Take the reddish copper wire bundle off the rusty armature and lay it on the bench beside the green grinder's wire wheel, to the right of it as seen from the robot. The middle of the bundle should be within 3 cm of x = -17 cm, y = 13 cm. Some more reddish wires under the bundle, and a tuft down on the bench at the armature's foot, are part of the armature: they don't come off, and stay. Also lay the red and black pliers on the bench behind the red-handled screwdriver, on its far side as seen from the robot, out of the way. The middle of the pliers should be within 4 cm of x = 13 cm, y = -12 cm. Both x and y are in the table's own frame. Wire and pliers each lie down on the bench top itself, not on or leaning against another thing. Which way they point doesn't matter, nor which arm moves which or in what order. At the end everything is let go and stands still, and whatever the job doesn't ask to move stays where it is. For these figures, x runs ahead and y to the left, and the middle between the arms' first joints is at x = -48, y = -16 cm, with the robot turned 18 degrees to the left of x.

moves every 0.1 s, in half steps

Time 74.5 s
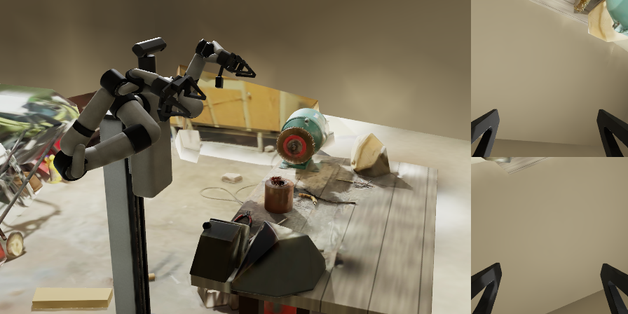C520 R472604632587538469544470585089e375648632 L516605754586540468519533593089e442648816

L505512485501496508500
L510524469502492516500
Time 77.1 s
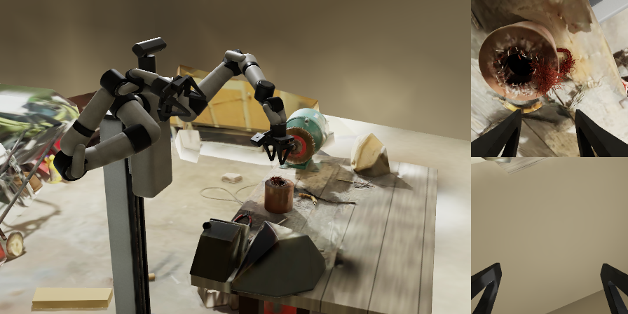C520 R472604632587538469544470585089e375648632 L535670692499600500438500578048e499597772

hold
hold
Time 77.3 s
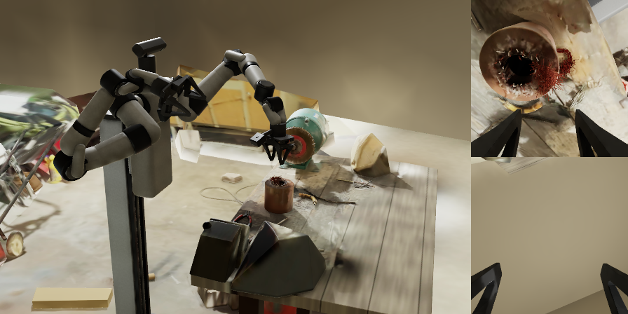C520 R472604632587538469544470585089e375648632 L535670692499600500438500579048e499597772

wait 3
L499520498
L501538496
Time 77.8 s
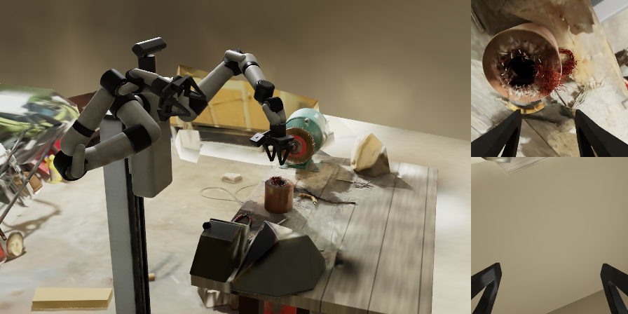C520 R472604632587538469544470585089e375648632 L535670691500600499439501579048e499597772

L501554496
L502566499
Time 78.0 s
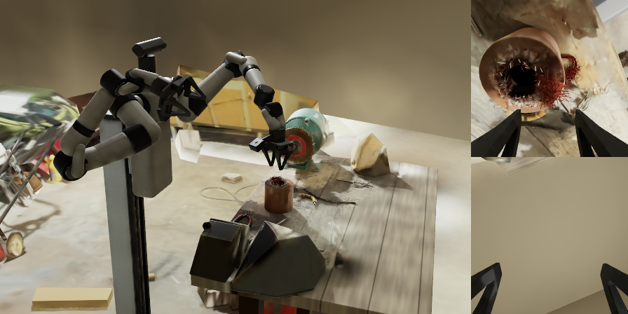C520 R472604632587538469544470585089e375648632 L535676690500600499439501579048e500599770

L503554501e508508480
L503540501e505500483
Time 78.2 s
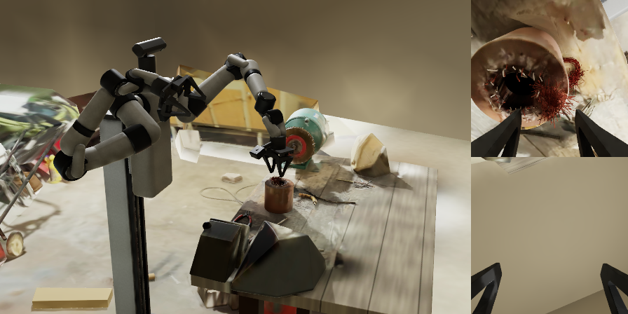C520 R472604632587538469544470585089e375648632 L535681690500600499439501579048e501600769

L501526502
L499514498
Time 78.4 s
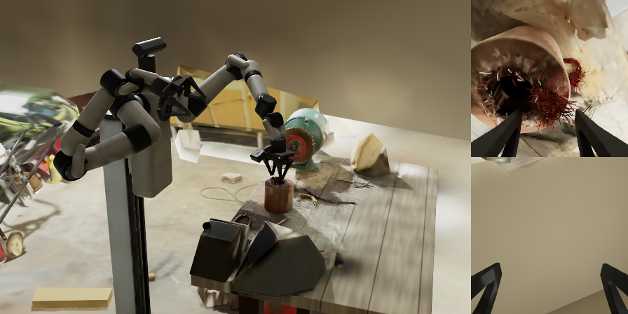C520 R472604632587538469544470585089e375648632 L535684690500600500438500579048e501600768

L498512501
L501510502
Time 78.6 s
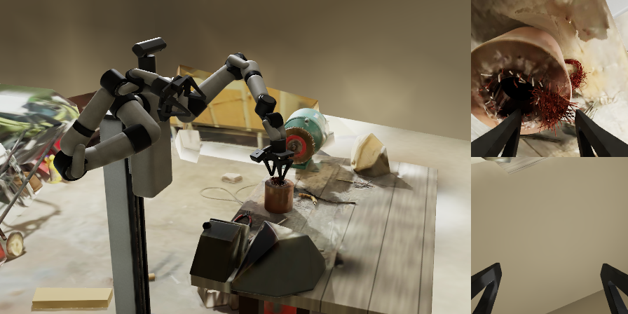C520 R472604632587538469544470585089e375648632 L535684690500600499438501579048e501600767

L499508503
L498508501e500494494
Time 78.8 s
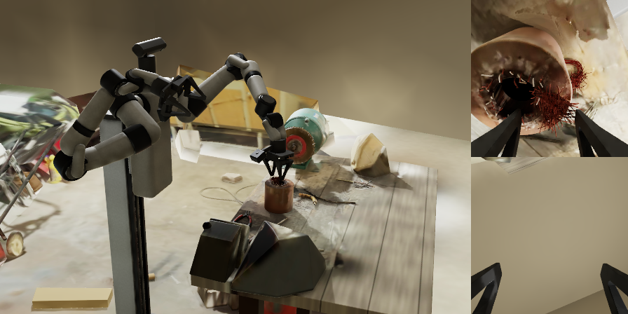C520 R472604632587538469544470585089e375648632 L535684690500600499439501579048e501600767

L498506501e500494494
L499506503
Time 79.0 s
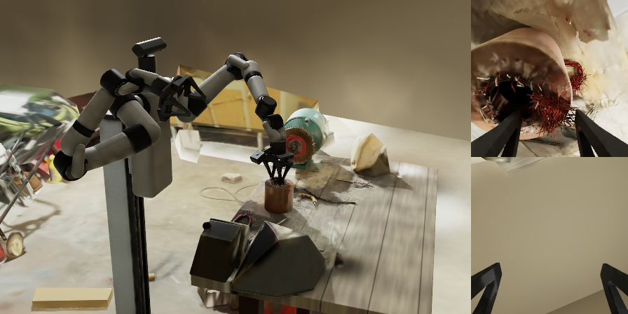C520 R472604632587538469544470585089e375648632 L535685690499600499438500579048e502600767

hold
hold
hold
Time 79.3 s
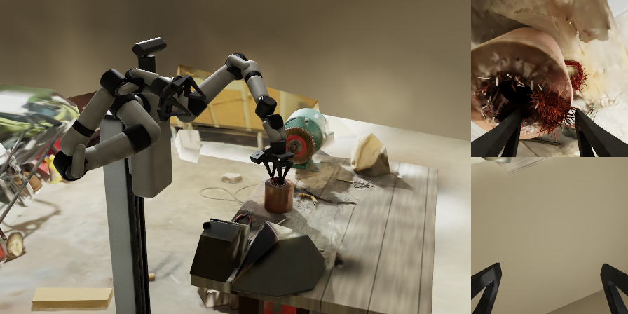C520 R472604632587538469544470585089e375648632 L535685690500600499438500579048e501600767

L499502503500500500460
L499502503500500500460
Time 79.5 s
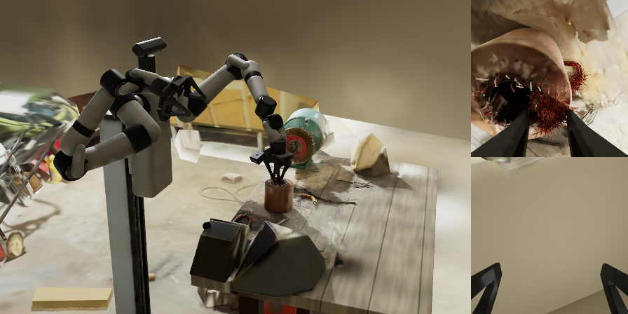C520 R472604632587538469544470585089e375648632 L535685690499600499439500579031e501600767

L500500500500500500467
L500500500500500500474
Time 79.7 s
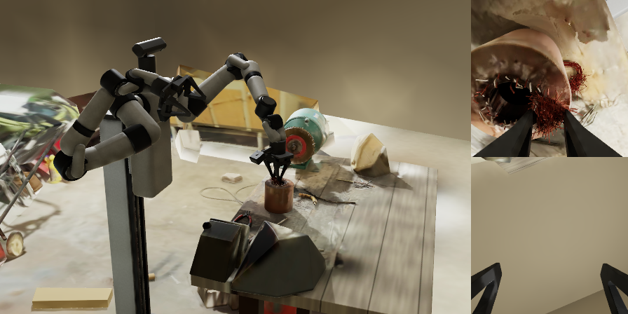C520 R472604632587538469544470585089e375648632 L535685690499600499439500579028e501600767

L503500501500500500474
L503500501500500500474
L501478508
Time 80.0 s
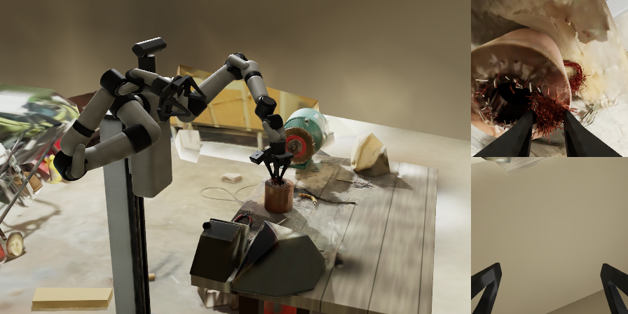C520 R472604632587538469544470585089e375648632 L535685690499600499439500579028e501600767

L498458513
L496466559
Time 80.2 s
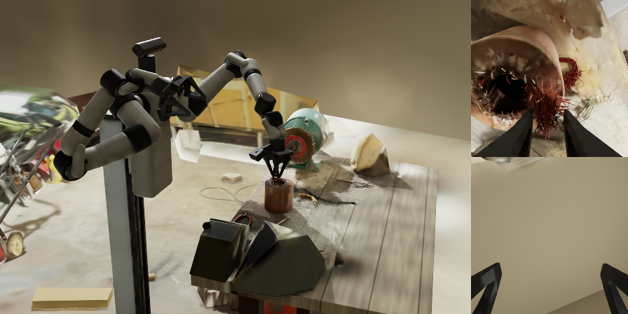C520 R472604632587538469544470585089e375648632 L534682693500600499439500579028e500598770

L492486601
L492518624
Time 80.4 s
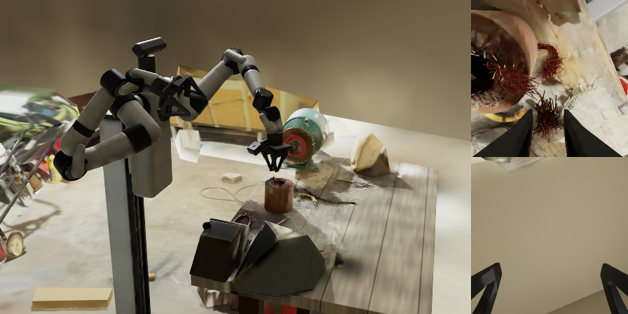C520 R472604632587538469544470585089e375648632 L533682704500600500439500579028e497598780

L493532620
L492552601e469524579
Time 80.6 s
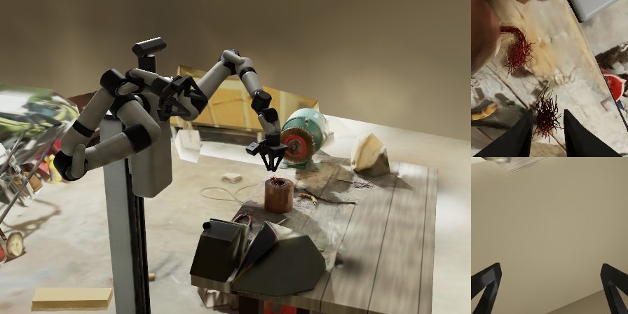C520 R472604632587538469544470585089e375648632 L532687716499600500439499579028e494601789

L495564585e475528560
L498568554
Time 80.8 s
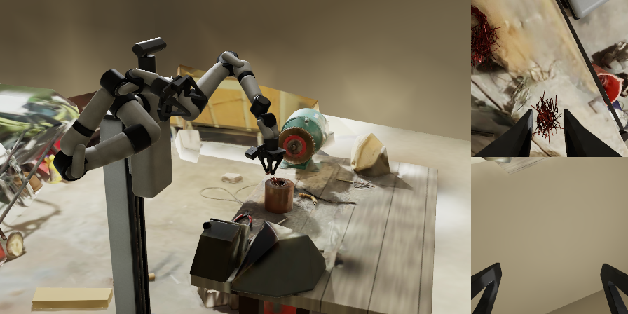C520 R472604632587538469544470585089e375648632 L531693723499600501439499579028e492602794

L498566530
L501554515
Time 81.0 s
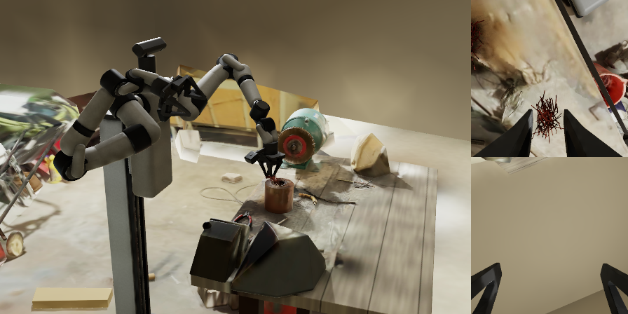C520 R472604632587538469544470585089e375648632 L532698726500600499439501579028e492605796

L498546511
L501528504e512492481
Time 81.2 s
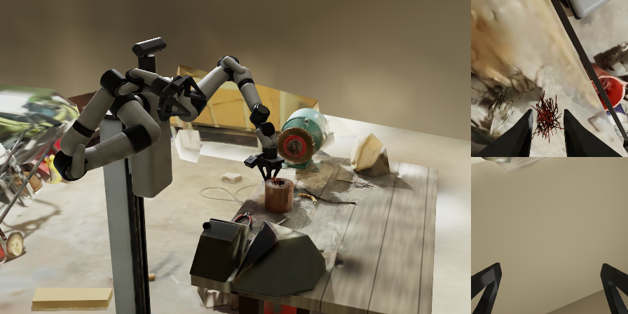C520 R472604632587538469544470585089e375648632 L531704727499600499438500579028e493607795

L503520501e513484478
L503512501
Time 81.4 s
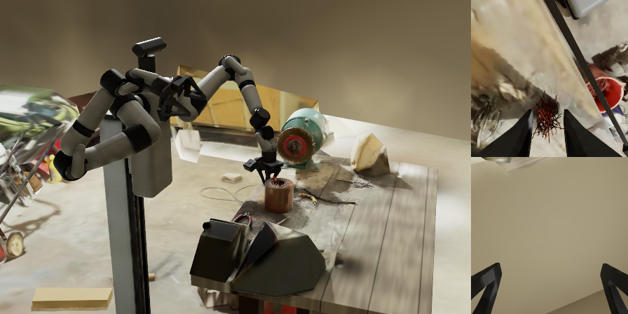C520 R472604632587538469544470585089e375648632 L530707729498600500438499579028e494606793

L507500495
L506500500
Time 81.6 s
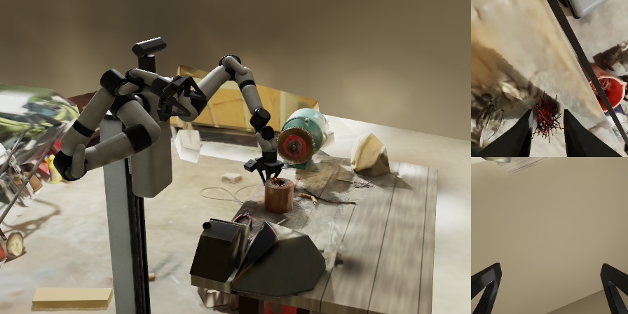C520 R472604632587538469544470585089e375648632 L531707728499600500439500579028e494606793

Le503490490
Le503490490
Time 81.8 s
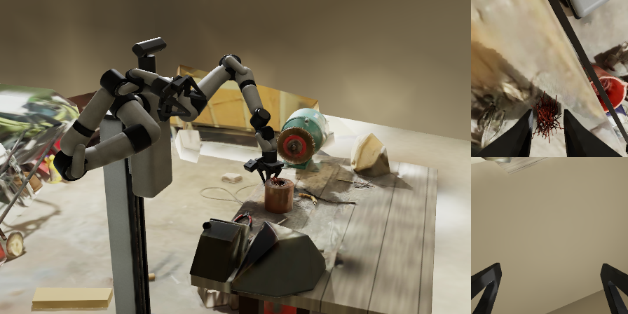C520 R472604632587538469544470585089e375648632 L531707728499600499439500579028e494606792

L504496499
L501496497
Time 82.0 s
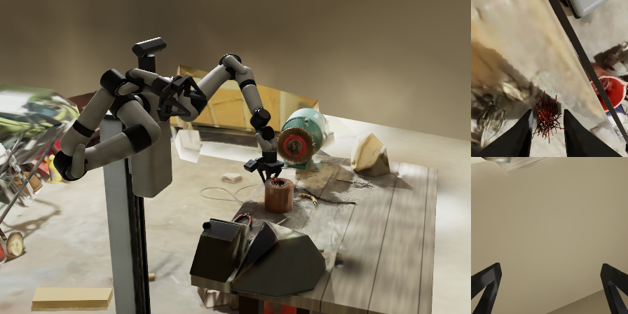C520 R472604632587538469544470585089e375648632 L531707728499600500439500579028e495605792

hold
R508516504508504505500 L500500500500498500518
R514530508517508511500 L502500499500500500518
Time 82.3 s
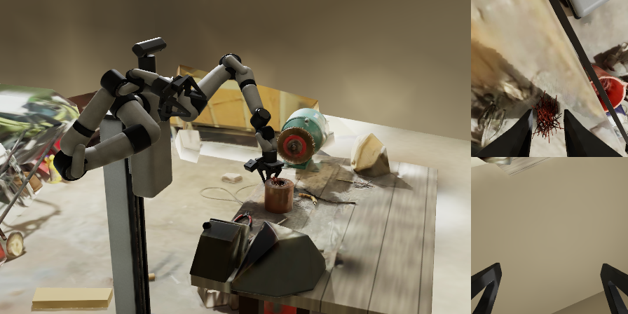C520 R472605632586540468546467582089e375648632 L531707728499600499439500579035e495605792

R524558514529514521500 L502500499500500500516
R532576518539518526500 Le505482485
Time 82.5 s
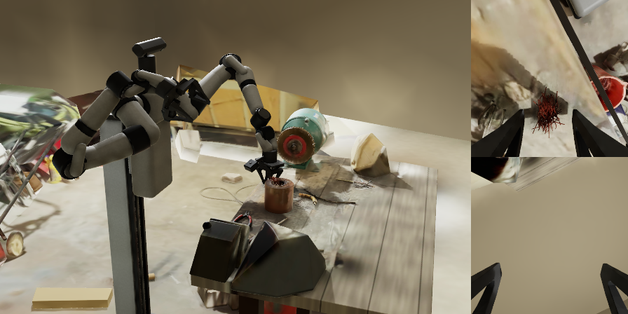C520 R475610634581549469553460575089e375646631 L531707728499600499439500579043e495604791

R535586521543520531500 L500488500e502474489
R536586523543520531500 L501474502
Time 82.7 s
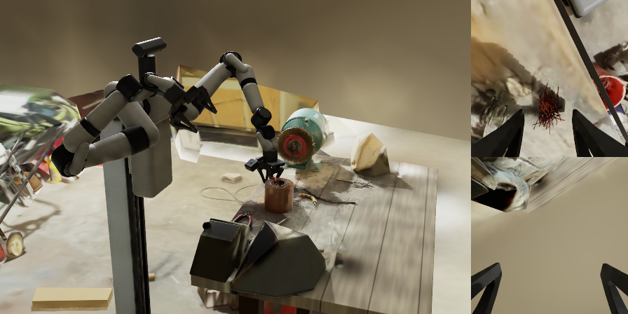C520 R479618635574562472562455564089e375643629 L532706728500600500439500579043e495602790

R536584523543520531500 L496458499
R535588526543520531500 L492448503
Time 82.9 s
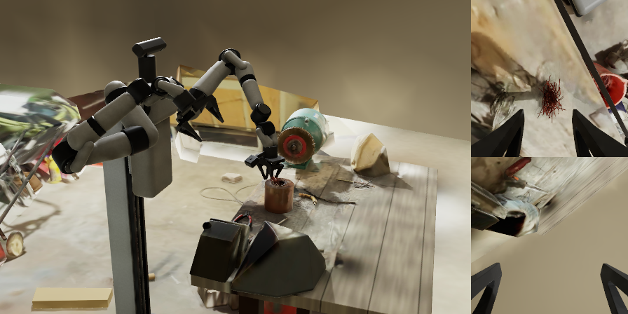C520 R483626637565572478571452551089e377640626 L531701727501600499439501579043e494599791

R533586526543520531495 L489442506
R533588526544518533495 L490440508
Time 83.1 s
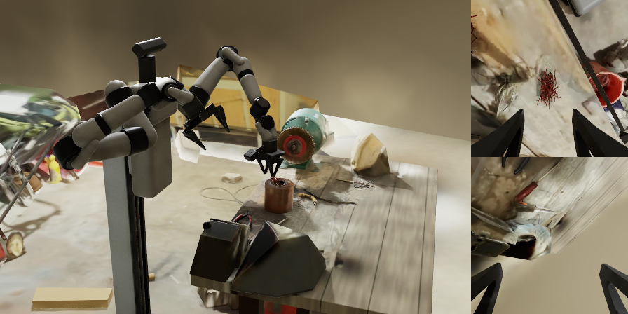C520 R486635640556582486580452537086e380635624 L531695728501600500439501579043e491597793

R535584526543518531500 L489452506
R535578526543518529500 L491464505
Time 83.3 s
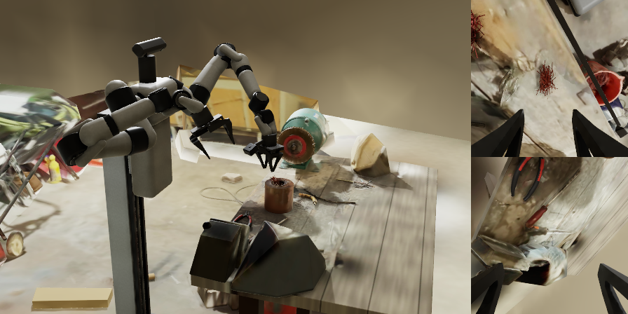C520 R489644642546589495587457525084e384632620 L531691729501600499439501579043e489595795

R536576523544520528500 L491484503
R536578523544520528500 L492496503e495510510
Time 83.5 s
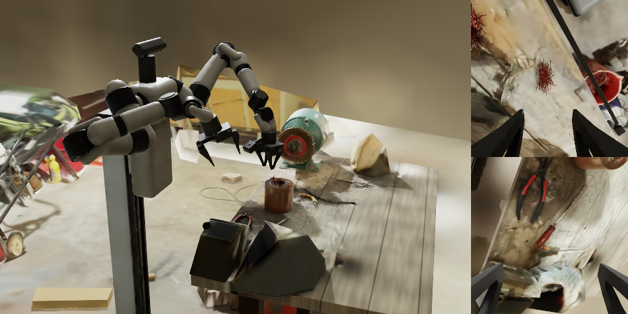C520 R493651644537593507592462511084e389628618 L530689729501600499439501579043e488594796

R534578524544520528500 L494502500e499512509
R532578524544520528500 L494504500
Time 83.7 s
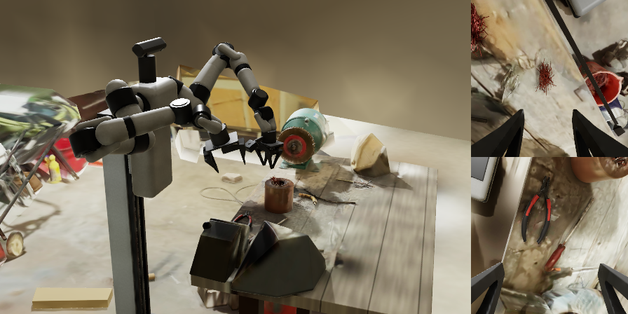C520 R497659647529594520596471499084e394625616 L530688729500600499439501579043e488595797

R531582521544522528500 L495506504
R529584521543522529500 L495506504
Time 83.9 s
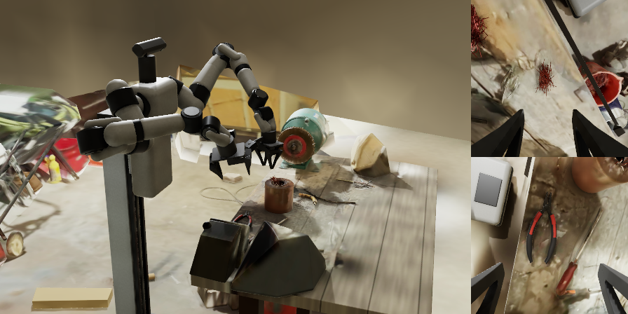C520 R500667649522592533597481487084e400623614 L530689729500600499439501579043e488595797

R529598521540520528494e567464486 L497504503
R527610522537516525494e574462488 L496504501
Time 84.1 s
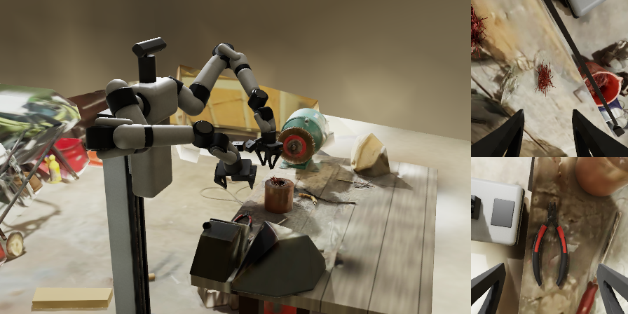C520 R502680651515588546597495477080e406621613 L530689729500600499439501579043e488595797

R523590517520508514500
R523570511507502502500
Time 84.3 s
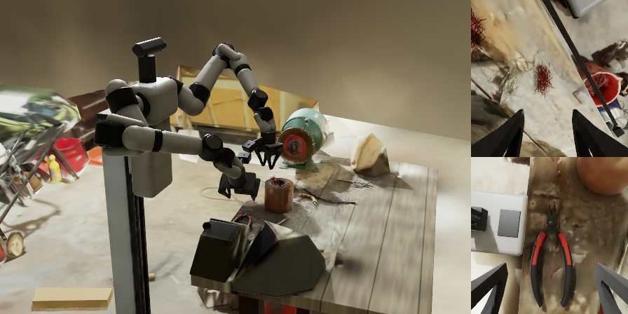C520 R504686652514586550597499475078e411619613 L529689729500600499439501579043e488595797

R509564512
R496558508e532486501
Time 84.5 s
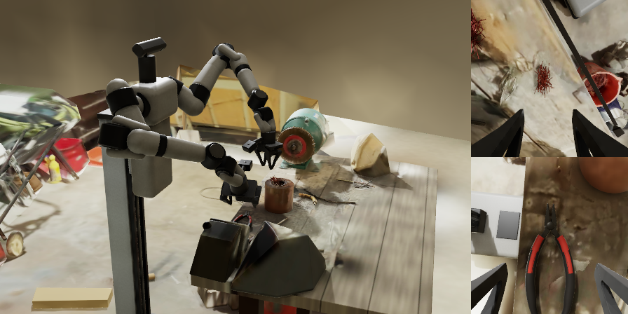C520 R505694653513585551597500474078e415620613 L529689729500600499439501579043e488595797

R499526504e523478500
R507498502
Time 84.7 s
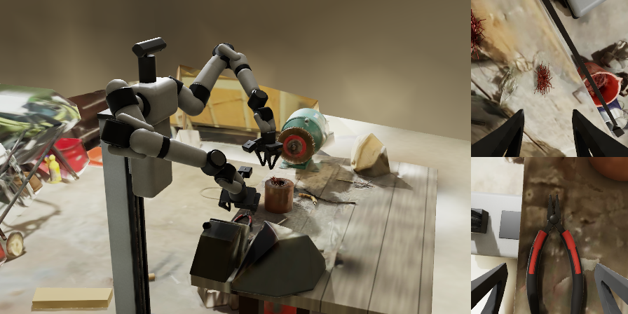C520 R505697652513585551596501474078e417618613 L529689729500600499439501579043e488595797

R507486508
R502496506
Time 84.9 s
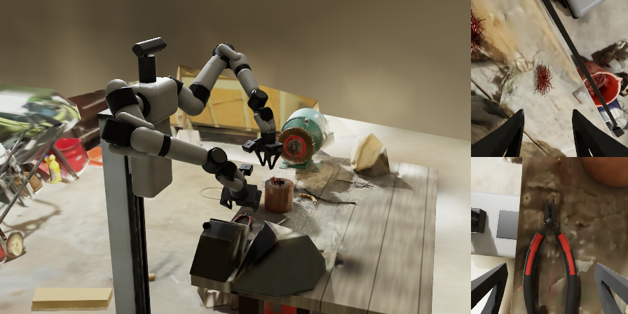C520 R505696652513585551597500474078e417617613 L529689729500600499439501579043e488595797

R499498504
R499498504
hold
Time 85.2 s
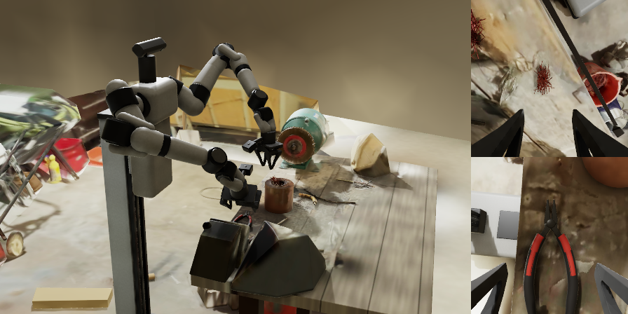C520 R505696653513585551597501474078e417617613 L529689729500600499439501579043e488595797

hold
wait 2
R501520502
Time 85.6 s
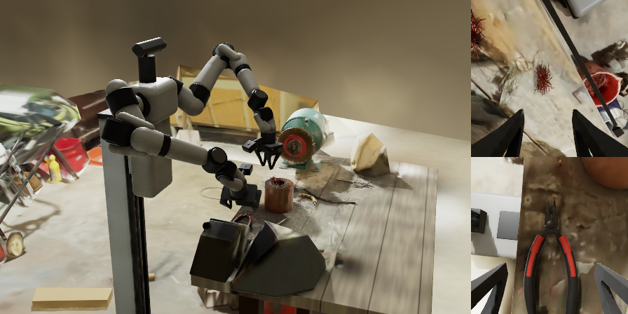C520 R506696653513585551597500475078e418618613 L529689729500600499439501579043e488595797

R501542502
R498552501
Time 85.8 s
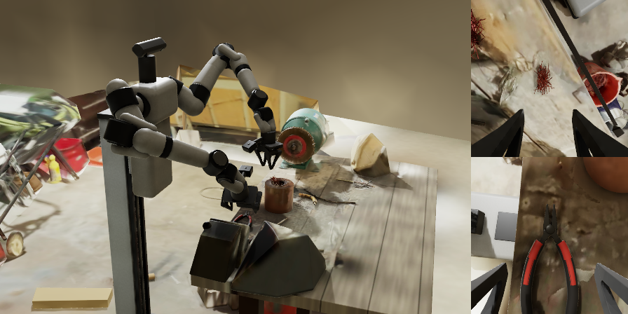C520 R506698654514584552597499476078e419618613 L529689729500600499439501579043e488595797

R497550497e536484504
R499536496e538470505
